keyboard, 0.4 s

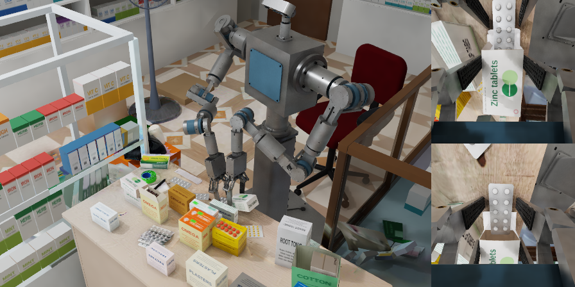R 35 1309 1479, 20 97 -17, 65 0 76, 57. L 84 1270 1436, 0 99 -14, 68 10 72, 69. Camera 1322, 0 56 83, 100 0 0

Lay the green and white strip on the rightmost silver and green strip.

R> r1 x13 L> x3
